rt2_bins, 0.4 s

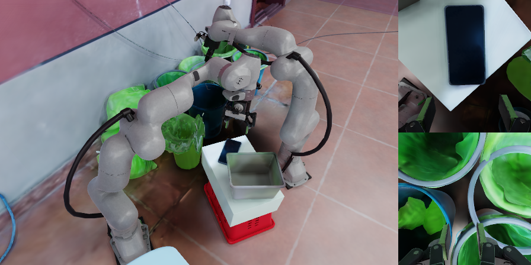R 643 -275 414, 15 21 -96, 72 -69 -4, 39. L 58 -123 418, -16 18 -97, 74 67 0, 88. Camera -581 374 1236, 62 -30 -72, -44 -90 0

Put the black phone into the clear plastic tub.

0 137 124 131 128 125 128 139 128 128 128 128 128 128 0
